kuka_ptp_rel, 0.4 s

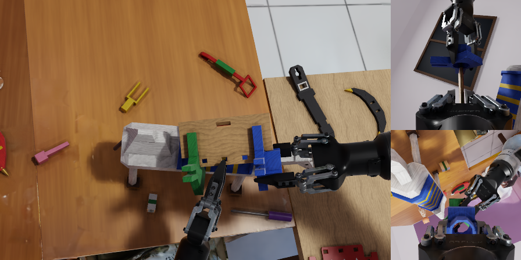R joints 2 39 -53 88 -104 16 46, 467 7 227, 3 94 -34, -89 18 42, 50. L joints 52 -54 31 -90 41 18 -58, 472 64 213, 86 -32 40, 30 -34 -89, 19. Camera 294 213 872, 34 -16 -93, -6 -99 14

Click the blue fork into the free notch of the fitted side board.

R: PTP_REL {A1 -1.18, A2 -0.61, A3 0.46, A4 0.88, A5 4.95, A6 1.84, A7 -2.08}
R: GRIP(7.4)
L: PTP_REL {A1 -1.03, A2 -7.05, A3 -1.83, A4 12.56, A5 4.80, A6 -5.62, A7 -12.89}
L: GRIP(72.1)
